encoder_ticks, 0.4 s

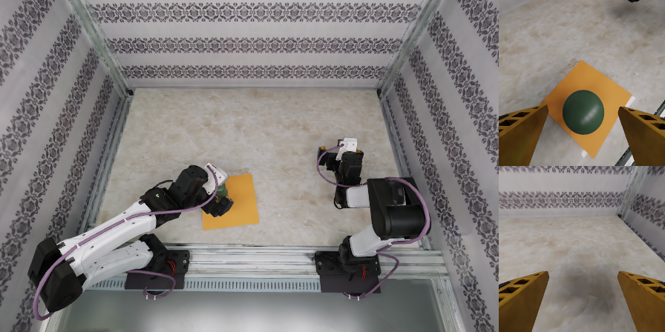R joints 3 90 19 49 8 3, 380 -311 79, 92 -10 -37, -10 -99 1, 93. L joints -46 54 33 -26 0 0, 199 110 121, 49 -47 -74, -70 -72 -1, 92. Camera -156 0 931, 48 1 -88, 1 -100 -1
2081,3075,2265,2607,2136,2080,93,1529,2657,2422,1747,2044,2046,92

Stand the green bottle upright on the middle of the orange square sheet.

2081,3075,2265,2607,2136,2080,93,1527,2532,2549,1493,2055,2053,93
